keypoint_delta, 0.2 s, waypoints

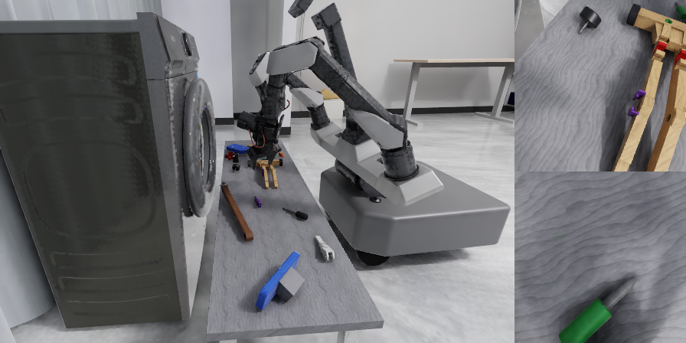R 57 451 1298, -2 100 -1, 23 1 97, 33. L 15 368 969, -11 88 46, 89 -12 45, 55. Camera 770, 0 37 93, 100 1 0

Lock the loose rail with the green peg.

R500498500506500532491499468 L500500500504499502496500498
